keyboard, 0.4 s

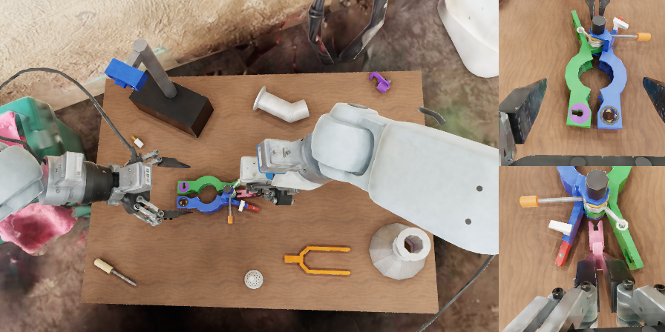R -82 854 181, -49 87 -3, -5 0 100, 8. L -199 812 179, 76 65 6, 8 0 -100, 82. Camera 967, -11 96 26, 99 11 0

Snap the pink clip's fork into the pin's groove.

R> x8 L> d5 f9 s3 e2 x1
